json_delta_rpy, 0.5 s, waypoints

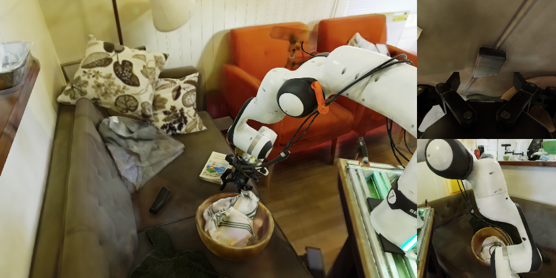R 489 -261 -247, 42 48 -77, -79 61 -5, 84. Camera 408 522 678, 16 -77 -61, -98 -20 0

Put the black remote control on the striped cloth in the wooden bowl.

{"arm": {"position": {"x": 5.6, "y": 11.0, "z": -26.2}, "rotation": {"roll": 1.8, "pitch": 5.1, "yaw": 1.6}}}
